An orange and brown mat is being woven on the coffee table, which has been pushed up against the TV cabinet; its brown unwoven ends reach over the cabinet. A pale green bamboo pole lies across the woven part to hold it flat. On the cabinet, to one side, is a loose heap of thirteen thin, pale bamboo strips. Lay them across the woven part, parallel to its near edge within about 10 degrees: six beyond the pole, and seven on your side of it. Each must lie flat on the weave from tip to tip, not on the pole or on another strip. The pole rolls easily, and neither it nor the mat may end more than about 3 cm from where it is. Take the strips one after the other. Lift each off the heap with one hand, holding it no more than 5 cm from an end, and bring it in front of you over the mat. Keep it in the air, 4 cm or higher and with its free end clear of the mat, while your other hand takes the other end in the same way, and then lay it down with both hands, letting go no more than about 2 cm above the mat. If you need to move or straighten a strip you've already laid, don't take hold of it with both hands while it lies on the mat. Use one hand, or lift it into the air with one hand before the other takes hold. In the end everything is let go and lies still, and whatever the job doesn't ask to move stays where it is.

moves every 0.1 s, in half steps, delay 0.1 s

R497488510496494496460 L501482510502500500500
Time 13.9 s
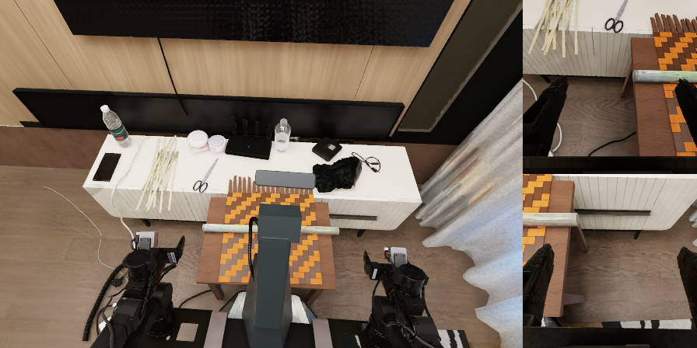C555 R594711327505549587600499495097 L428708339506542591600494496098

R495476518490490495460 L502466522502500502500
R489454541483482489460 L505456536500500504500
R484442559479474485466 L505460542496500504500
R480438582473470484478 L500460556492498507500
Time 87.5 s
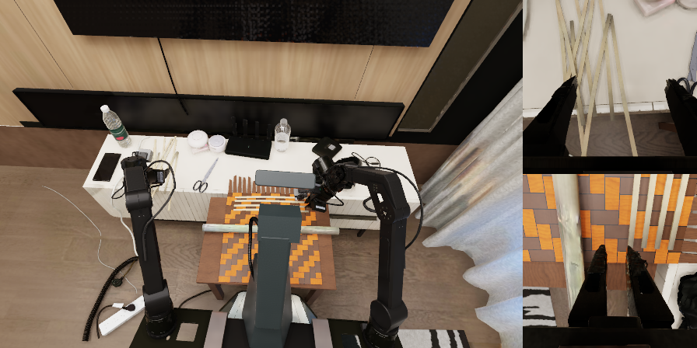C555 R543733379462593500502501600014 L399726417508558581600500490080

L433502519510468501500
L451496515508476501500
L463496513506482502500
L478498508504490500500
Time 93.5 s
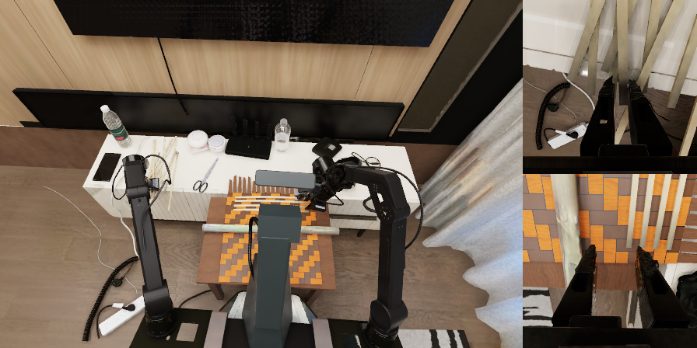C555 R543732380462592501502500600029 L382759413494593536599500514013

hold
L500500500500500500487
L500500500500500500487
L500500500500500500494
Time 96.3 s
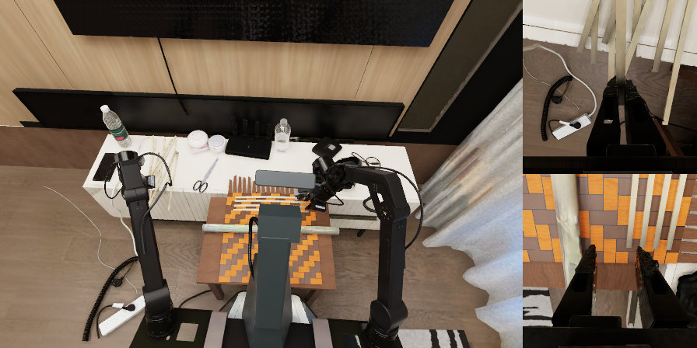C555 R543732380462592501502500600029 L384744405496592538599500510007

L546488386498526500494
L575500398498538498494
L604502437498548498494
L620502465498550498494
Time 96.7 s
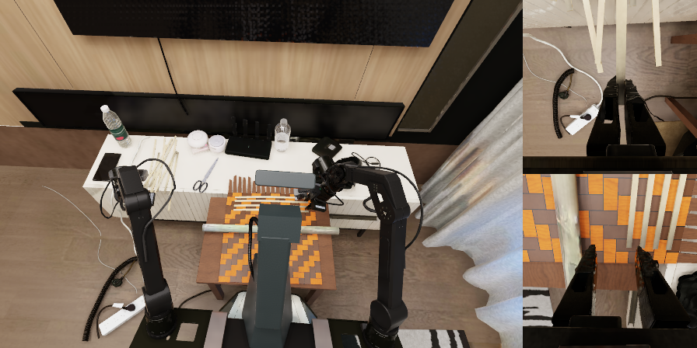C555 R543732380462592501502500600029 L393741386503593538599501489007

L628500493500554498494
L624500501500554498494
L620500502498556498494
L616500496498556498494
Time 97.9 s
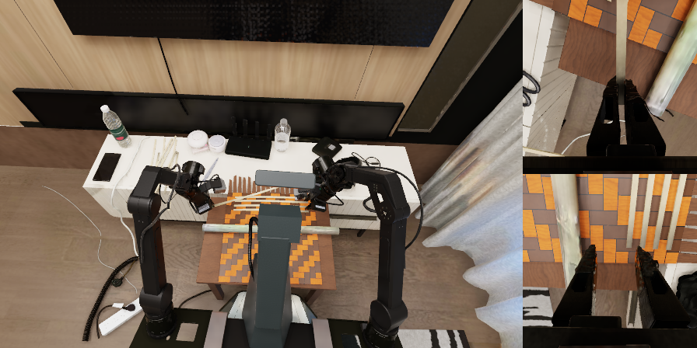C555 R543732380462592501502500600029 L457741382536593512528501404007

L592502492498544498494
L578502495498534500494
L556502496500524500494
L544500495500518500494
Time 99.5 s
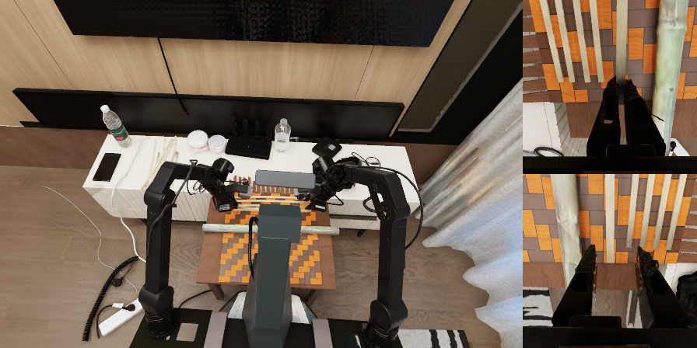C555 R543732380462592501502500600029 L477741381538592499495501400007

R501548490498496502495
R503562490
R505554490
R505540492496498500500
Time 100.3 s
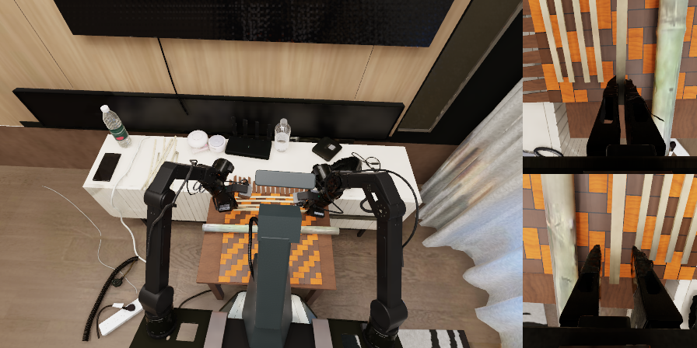C555 R542743378460592499498500600022 L477741380538592499494501400007

R502504498
R502504498
hold
hold
hold
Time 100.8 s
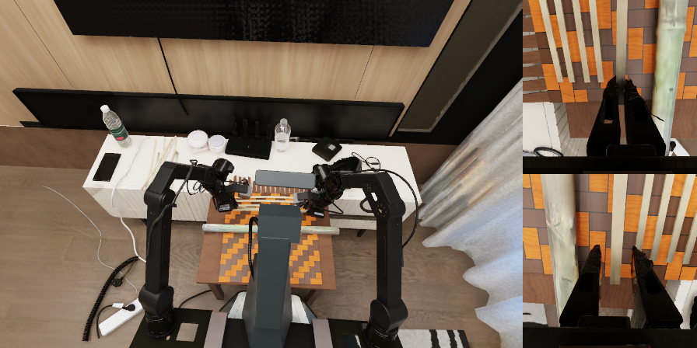C555 R543744378460592499498500600022 L477741380538592499494501400007

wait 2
R500500500500500500478
R500500500500500500478
R500500500500500500491
R500500500500500500493
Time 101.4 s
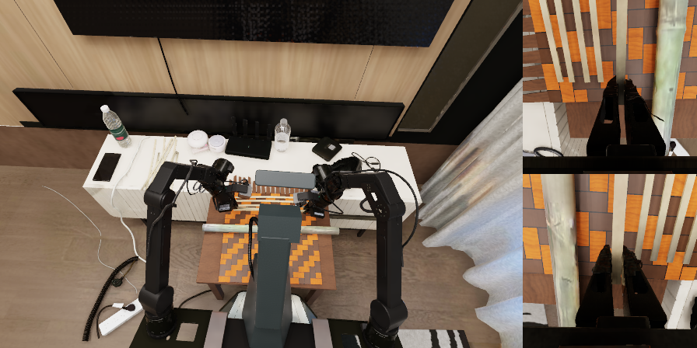C555 R543744378460592499498500600007 L477741380538592499494501400007

R500500500500500500493
R500500500500500500493
R500510504 L500512504
R501522510500500496494 L501524508498498498494
R499542514 L501546510
R497554516500498496494 L501560510500498496494
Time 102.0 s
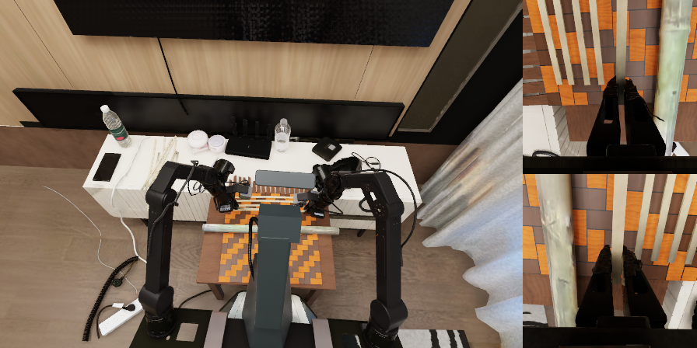C555 R543746379461592499498501600007 L477744381538592499495501400007

R497554512 L500558506
R496548506 L500550502
R498534502 L500532502
R498522500 L500524500
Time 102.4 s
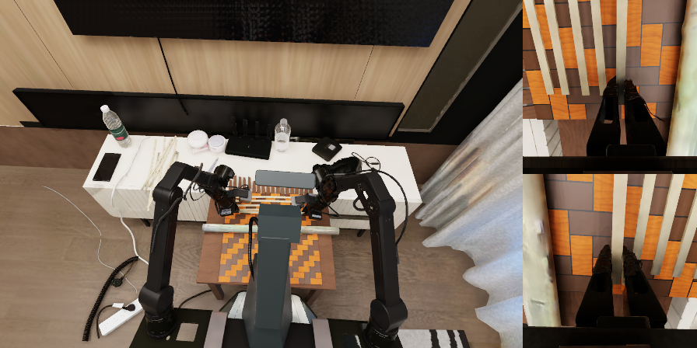C555 R543755381463593499498501600007 L477754382539592499496501400007

R498510500 L500510500
R496504502
hold
hold
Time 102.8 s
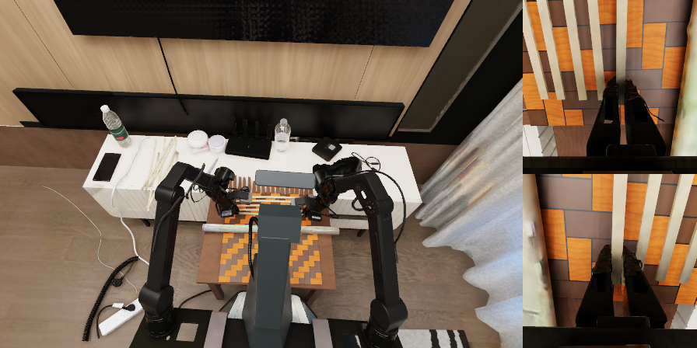C555 R543757381463593498498501600007 L477756382539592499496501400007

hold
R496498500
R498498500
hold
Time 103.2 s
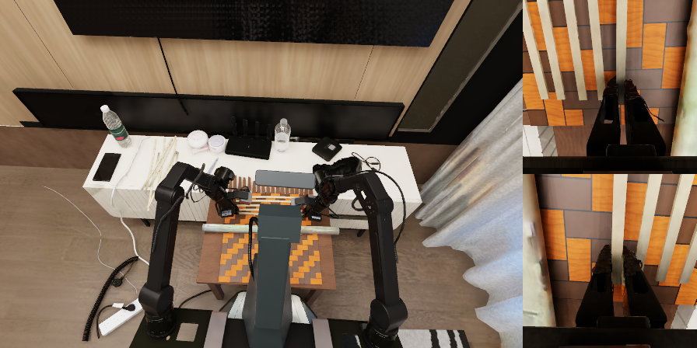C555 R543758381463593498498501600007 L477756382539592499496501400007

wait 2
R500494502500500500514 L500496500500500498540
R500492502500500500508 L500490500500500498540
R500474502 L498476500500498502540
R500458500 L498460502500498502540
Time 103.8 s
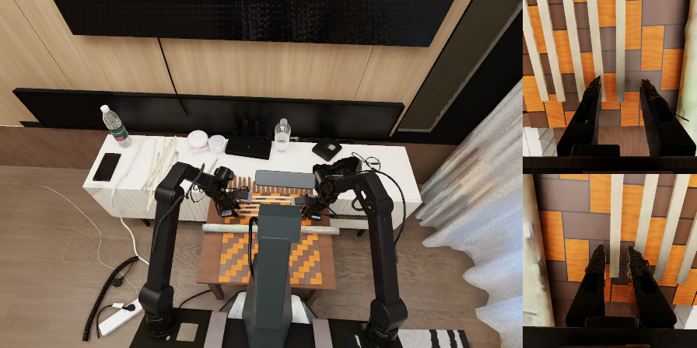C555 R543757381462593498498501600015 L478755382541591498495500400042

R500416504 L494424506500496500531
R498386504 L495396508502496498517
R497386492506504502500 L467406518505474492500
R496402476506506502500 L440434526507454483500
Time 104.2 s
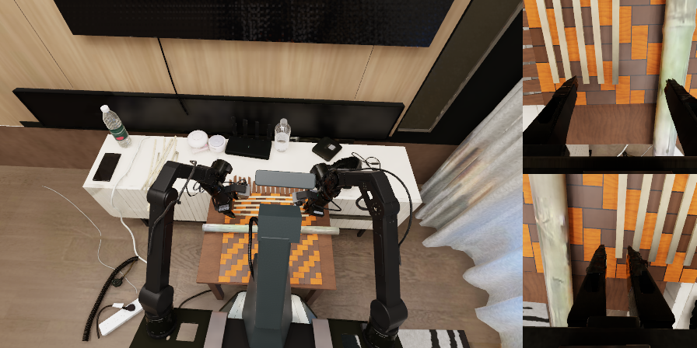C555 R543746380463593496497503600014 L476745381540592497496498400079

R499438464 L413466522505446484500
R499464464502502500500 L409480516503444486500
R502484478 L411484516505444486500
R501492490 L411482518507444485500
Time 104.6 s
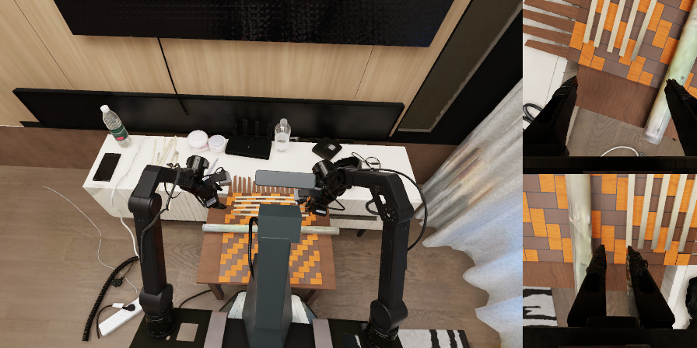C555 R543733375462592499500501600014 L463734387551584518533500406079

R502496498 L411484518509444485500
L411488518511444487500
L411490518513444489500
L411490516515446489500
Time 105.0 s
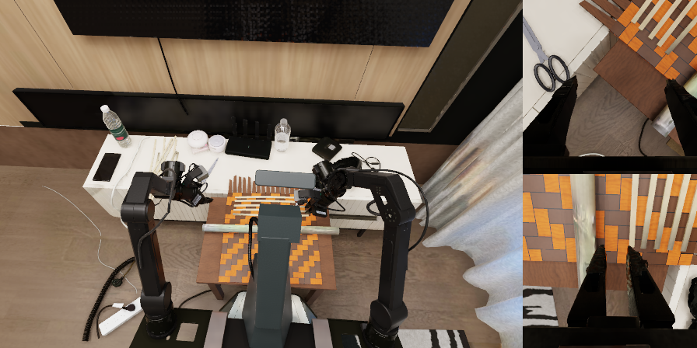C555 R543733374462592499501501600014 L447731392549576543566500425079

L413490516515446491500
L413490516515444491500
L413490516518444493500
L411492516518444495500
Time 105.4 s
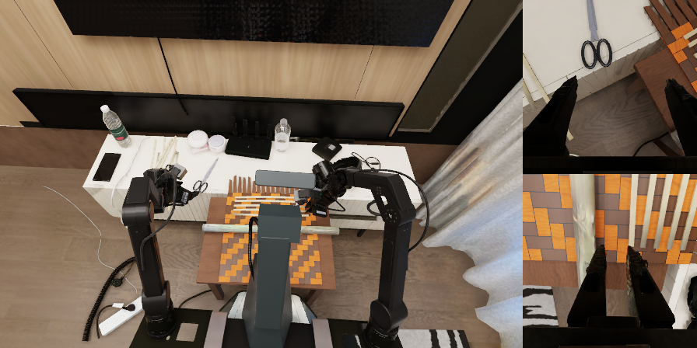C555 R543733374462593500501501600014 L431728397534566567589499455079

L417496514516448497500
L421500512516452499500
L435500511514458499500
L444502508510464499500
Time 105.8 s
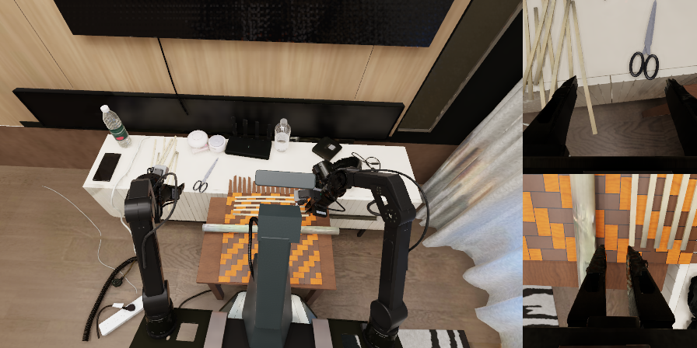C555 R543733374462593500501501600014 L417726400513556582599500484079

L460500505506474500500
L470500502506482500500
L482502501502490500500
L490506499
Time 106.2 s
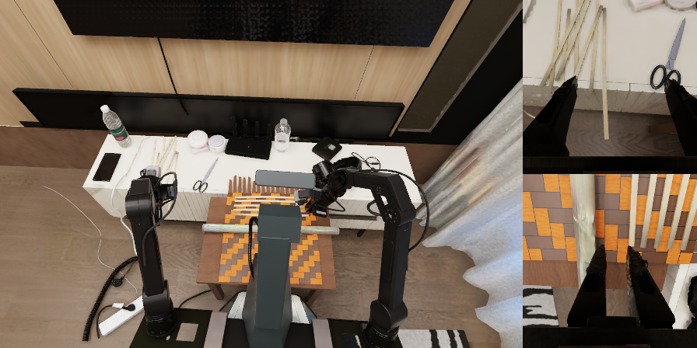C555 R543733374462593500501501600014 L409725402498550586600500503079

L494502498
L494500498
L494500498
L496500500
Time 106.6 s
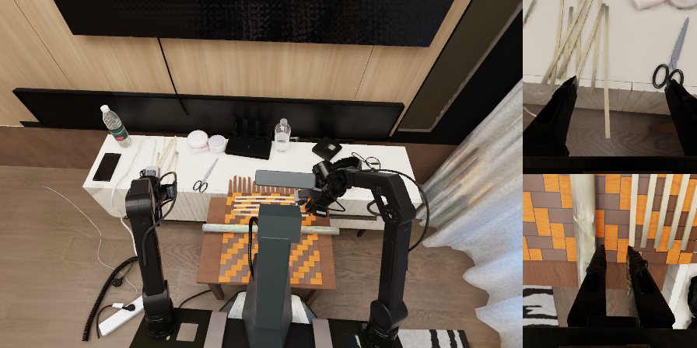C555 R543733374462593500501501600014 L408726402497551586600500504079

hold
hold
hold
R500500500500500500515 L498508496494498500460
R500500500500500500515 L498516494486498499460
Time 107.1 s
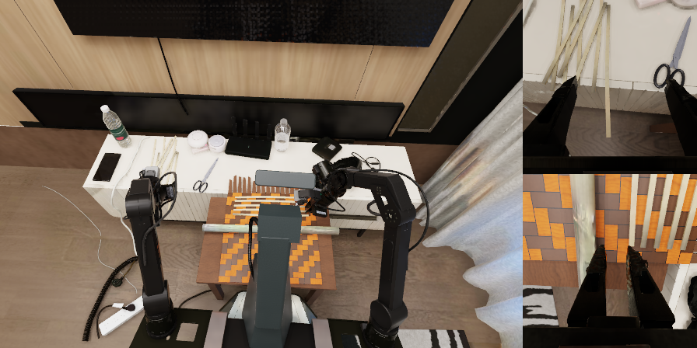C555 R543733374462593500501501600017 L408726401496552585600500505073

R500500500500500500509 L497532488472500498460
L495540486462500499474
L493552482452498497486
L493560482448498496500
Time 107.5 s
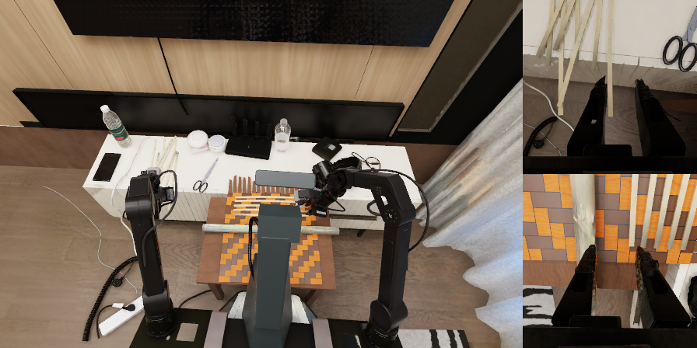C555 R543733374462593500501501600029 L406735398495570571600500507024

L493564484450498496500
L495568484452498495500
L497572488466500496500
L502574496480502497500
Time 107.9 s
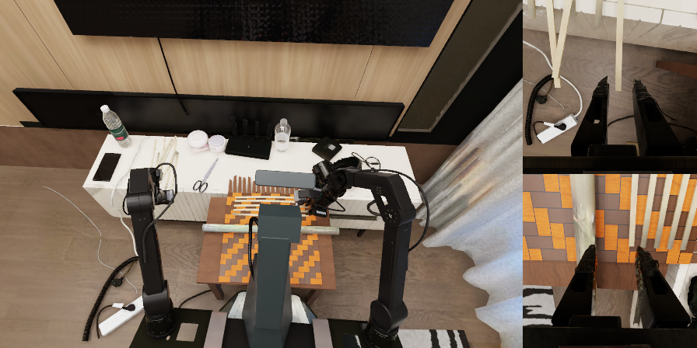C555 R543733374462593500501501600029 L404747394495590544600500510022

L504570498490502499500
L504562500
L506542502
L506532498
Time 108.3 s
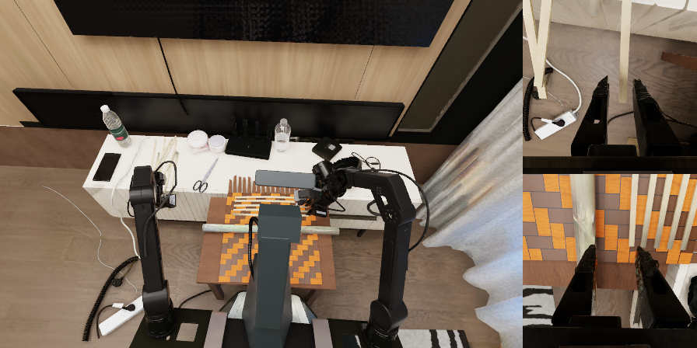C555 R543733374462593500501501600029 L403758394496592538600501509022

L506518496
L506508498
L506504498
L506502500
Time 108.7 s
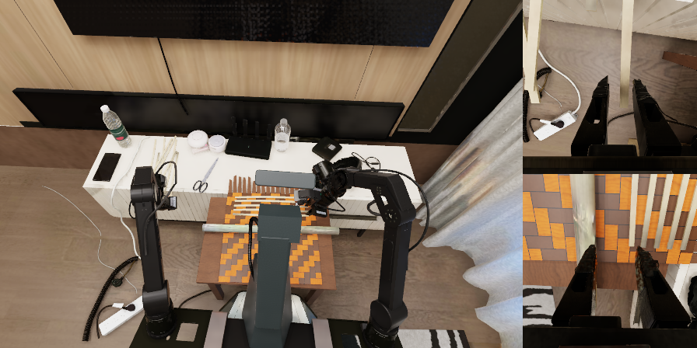C555 R543733374462593500501501600029 L403761394496592538600501509022

L506502500
L506502500
L504502500
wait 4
L500502500500500500479
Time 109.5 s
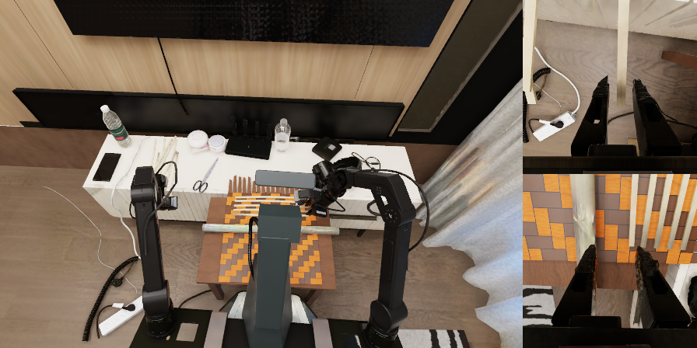C555 R543733374462593500501501600029 L404761394496592538600500509022

L500500498500500500479
L500500498500500500491
L500500498498500500494
L500500500500500500494
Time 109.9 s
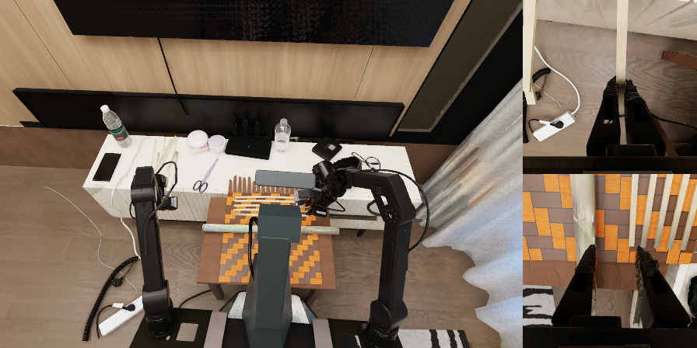C555 R543733374462593500501501600029 L404761393496592538600500509007

L500500500500500500494
L500486502
L500474502
L500446498
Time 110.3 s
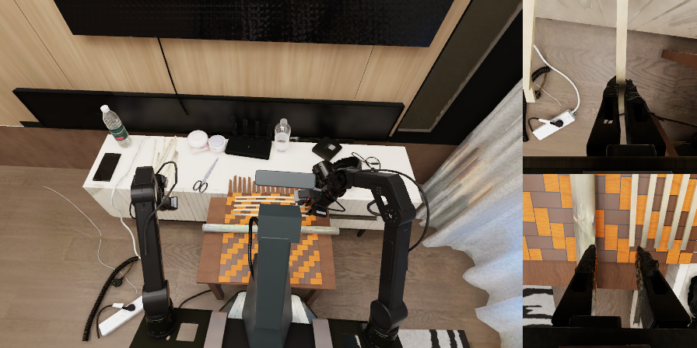C555 R543733374462593500501501600029 L404761393496593537600500509007

L500422502
L519402489506506500494
L536398473506510502494
L567432459504530500494
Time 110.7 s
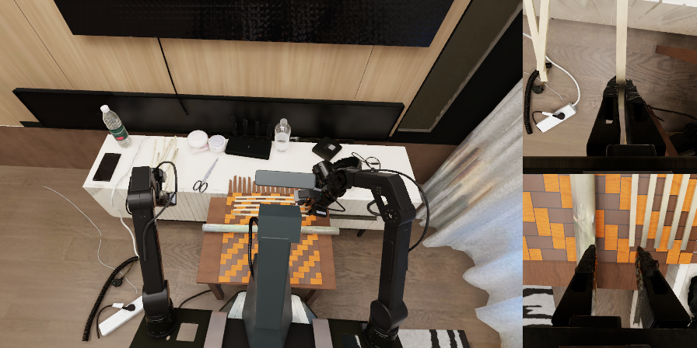C555 R543733374462593500501501600029 L407747390498593537600500507007

L589472454502546500494
L588500468498556498494
L575502489498560498494
L565496507502560498494
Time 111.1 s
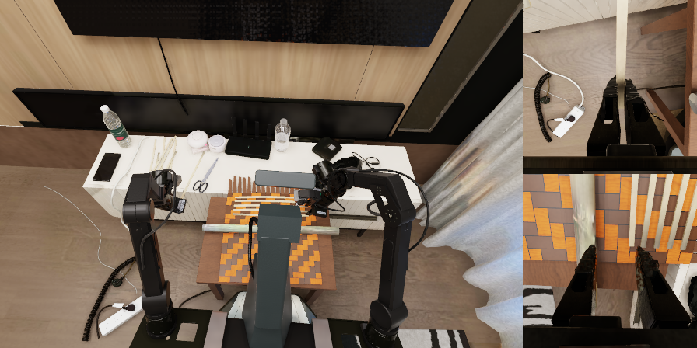C555 R543733374462593500501501600029 L422742383509593535597500475007

L565494513502560498494
L570498503500560500494
L576500497500562500494
L583498488500562498494
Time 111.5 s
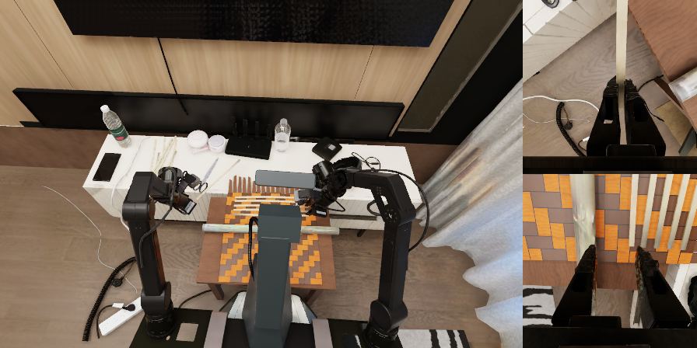C555 R543733374462593500501501600029 L433742384521593531581501441007

L589498488500560498494
L597498485500558498494
L601498485500558498494
L603498483500556498494
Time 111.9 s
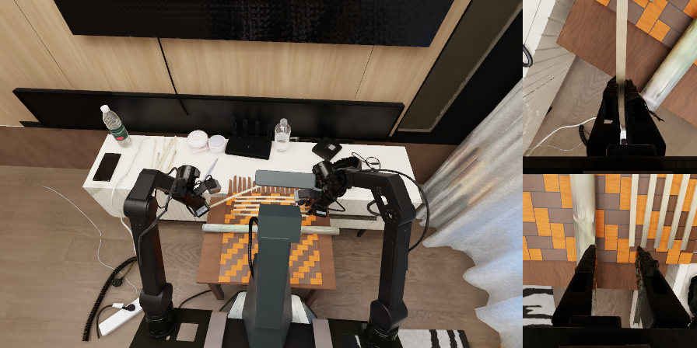C555 R543733374462593500501501600029 L452742380533593517544501410007

L605498485500554498494
L593498485500544498494
L580498490500536498494
L558498492502526498494
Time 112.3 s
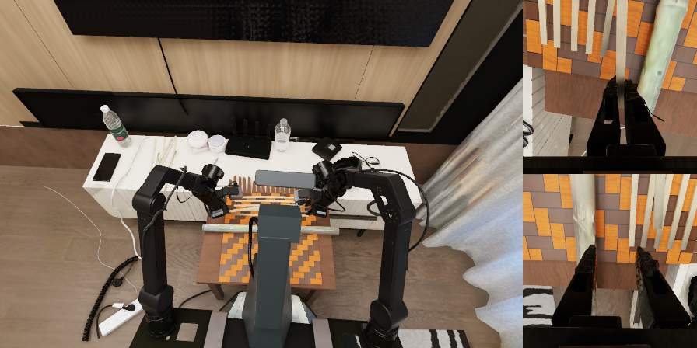C555 R543733374462593500501501600029 L469741376537593506515500401007

L544500497502518498494
L522500498500510500494
L510500501
hold
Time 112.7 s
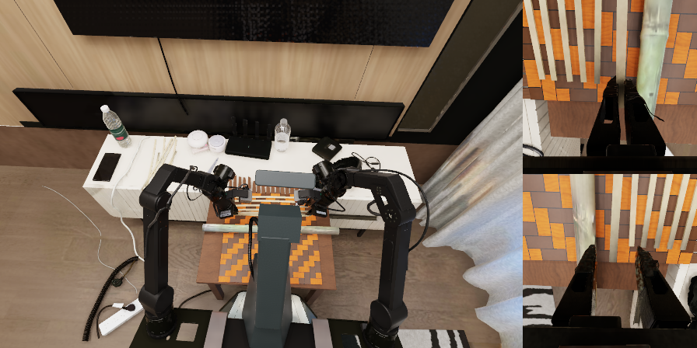C555 R543733374462593500501501600029 L477742375538593501502500400007

hold
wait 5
R500524500500504500492
R500548498500506502492
R500556496498506500495
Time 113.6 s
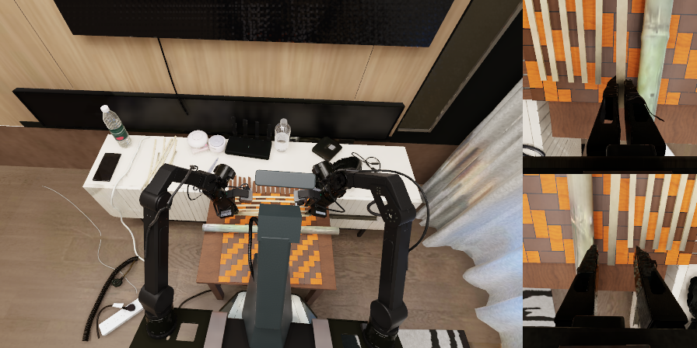C555 R542734375461592502502499600024 L478741375538593501501500400007

R504556494
R502536498
R502518498
R502506500
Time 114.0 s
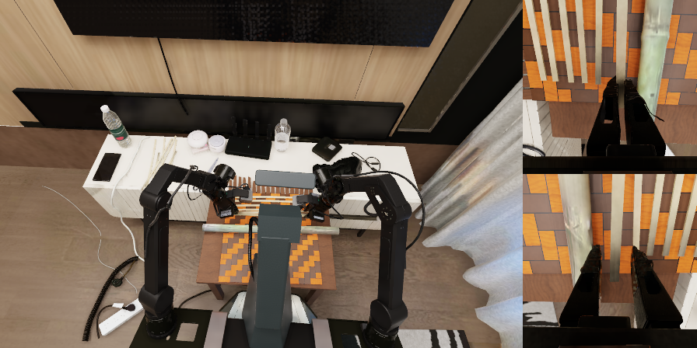C555 R542742374462593501504500600022 L478741375538593501501500400007

R502504500
R502504500
hold
hold
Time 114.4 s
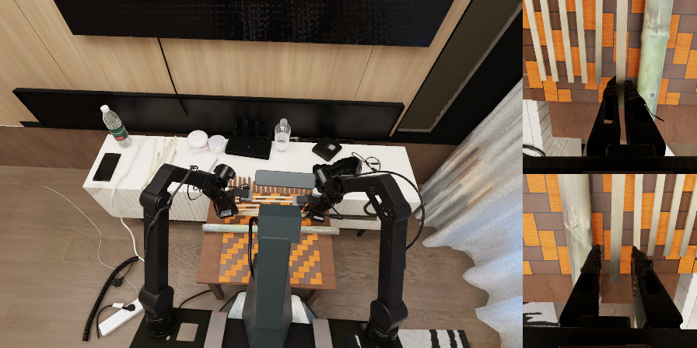C555 R543742374462593501504500600022 L478741375538593501501500400007

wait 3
R500500500500500500478
R500500500500500500478
R500500500500500500491
R500500500500500500494
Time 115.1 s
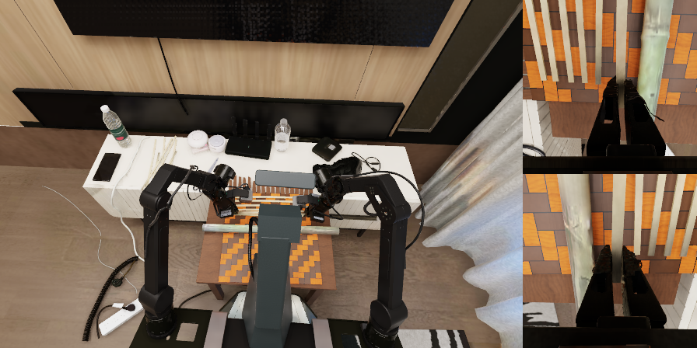C555 R543742374462593501504501600006 L478741375538593501501500400007

R500500500500500500494
R500500500500500500494
R500512504 L500512502
R500524506 L500524506
R501546508 L498546506
R498560506 L498558506
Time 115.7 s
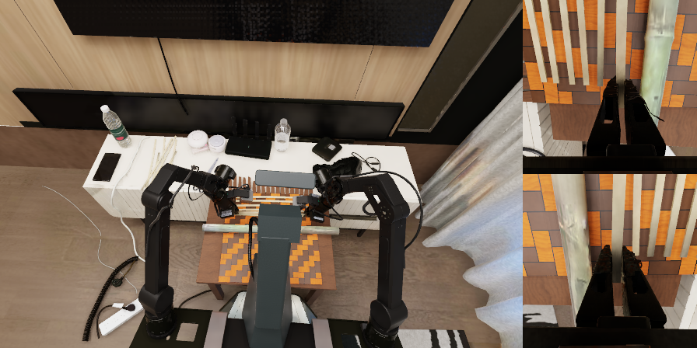C555 R543745375462593502505500600006 L478744376537593501501501400007

R498560502 L500558500
R498552498 L498550496
R498536498 L498534496
R496526500 L500524498
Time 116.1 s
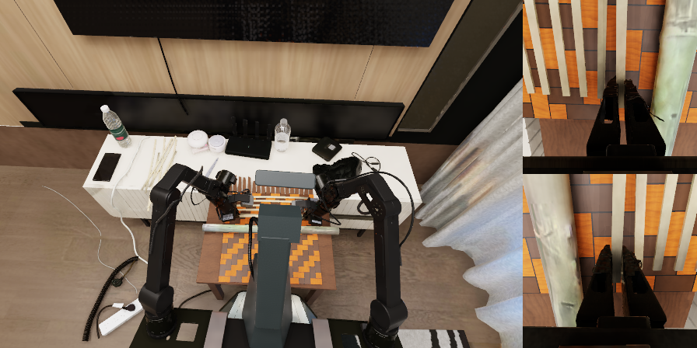C555 R543755376462593501505500600006 L478754377537593501501501400007

R498514500 L500512498
R498506500 L500504498
hold
hold
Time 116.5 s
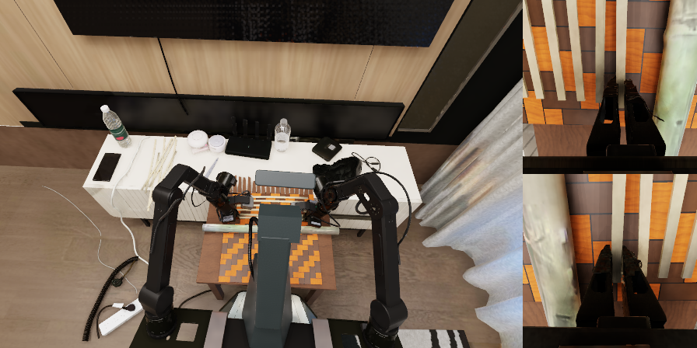C555 R543757375462593501505501600006 L478756377537593501501500400007

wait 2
R498496500500498500514 L500496498500500498520
R498492500500498500508 L500490500502500498520
R498472502500500500505 L498476500500498500515
R500454504 L498460502
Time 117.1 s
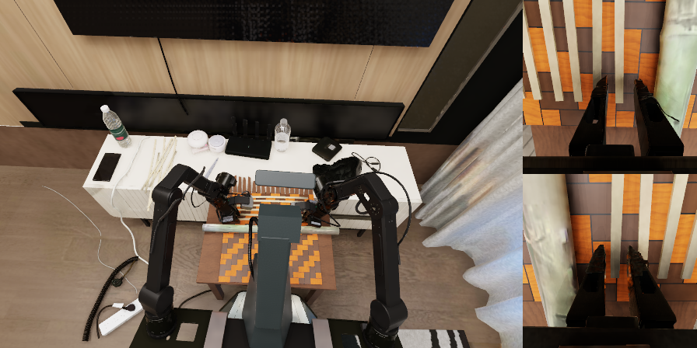C555 R543757375462593500504501600015 L478755376538593500501500400025

R498408500 L496426504
R496372494 L497398508
R492382450508498503500 L458408523507480489500
R494408408508496503500 L418432532507462481500
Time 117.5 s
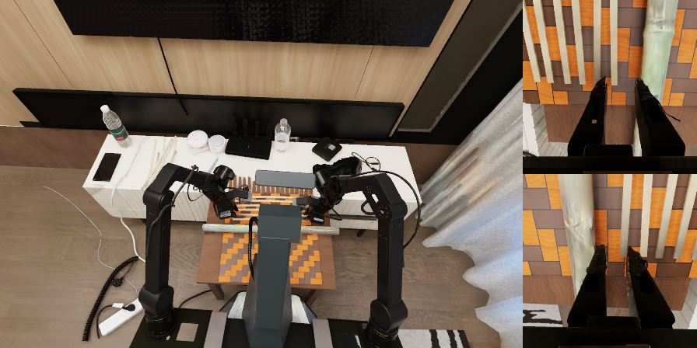C555 R543743373463593499504502600014 L477742376540592500502499400025

R498444384502494502500 L382464530505452484500
R497462396502494502500 L380478527505452486500
R497476430 L380482527505452486500
R498482450 L380484529507452483500
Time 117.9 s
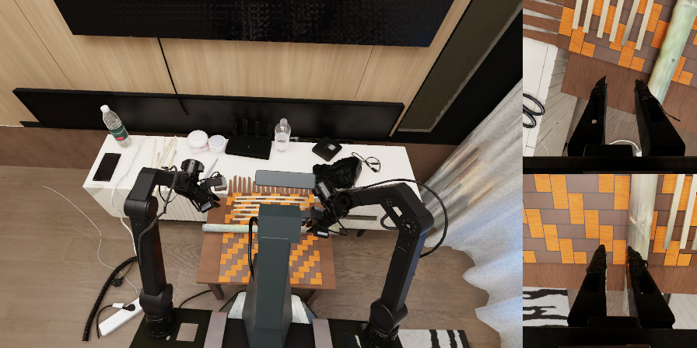C555 R542734354463593499502502600014 L458734382550585516530500405025

R500488478 L380486529509452485500
R501492492 L378488527511452487500
R500494500 L380488527511452487500
L380490527513452487500
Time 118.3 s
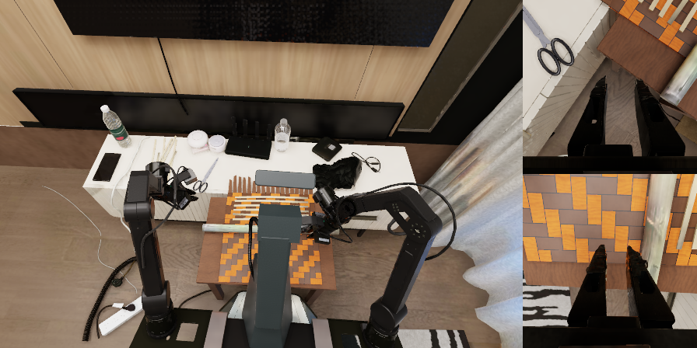C555 R542733350462592499501501600014 L439731388553578534554500416025

L380492527513452489500
L377496525513452489500
L379496525515452491500
L379496525515454491500
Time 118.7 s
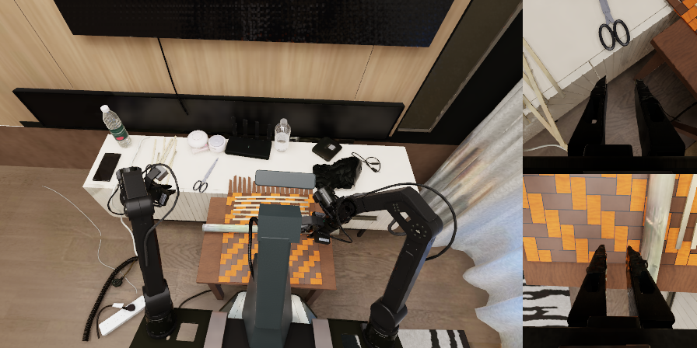C555 R542732350462592500501501600014 L414728395544566561581500441025

L389498520516458493500
L393498520516460495500
L411498516514466497500
L425500513512470499500
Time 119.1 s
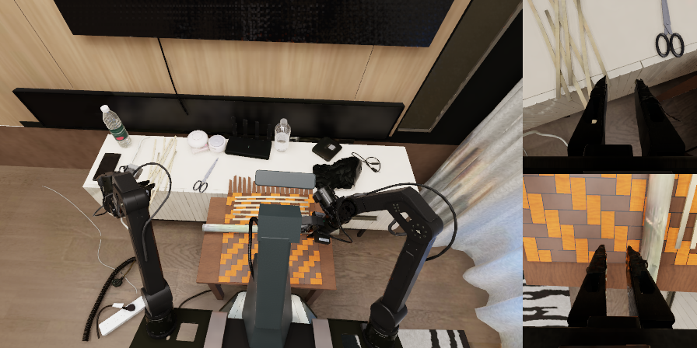C555 R542732350462592500501501600014 L394726400529556578594500465025

L446500508508478499500
L460502505506484500500
L476502502504492500500
L488502499
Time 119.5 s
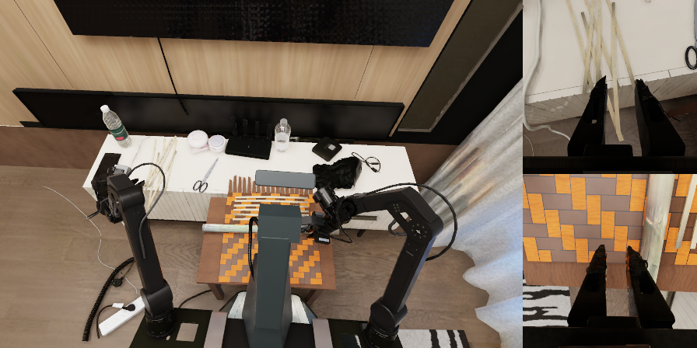C555 R542732350462592500501501600014 L385725402519551584597501477025

L494502498
L496500500
L496500500
L496500498
hold
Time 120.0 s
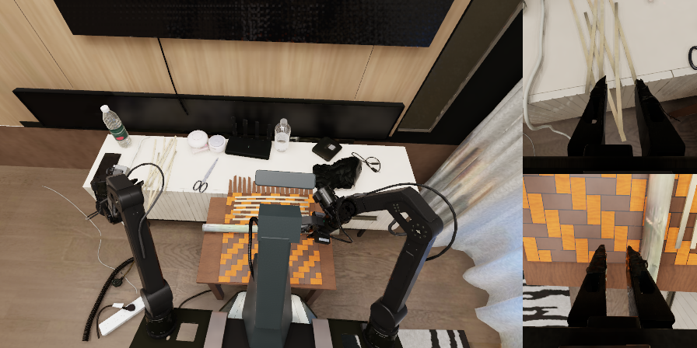C555 R542732350462592500501501600014 L384726402518551584598501478025

hold
hold
hold
R500500500500498500515 L500508500492498501491
R500500500500500500515 L500516498484498501491
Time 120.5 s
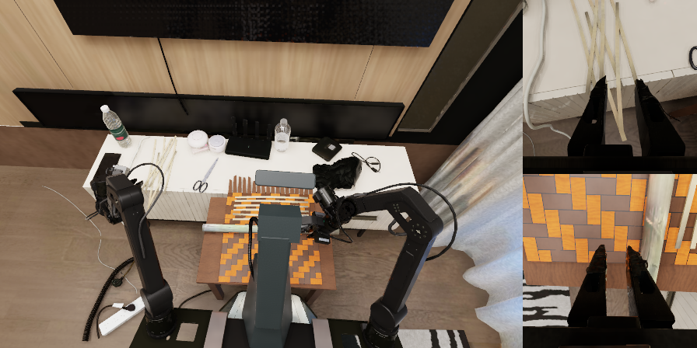C555 R542732350462592500501501600017 L384726401518552584598501479024

R500500502500500500509 L504528500470500506494
L506532504463500511500
L512542505455500509500
L512552503448500508500
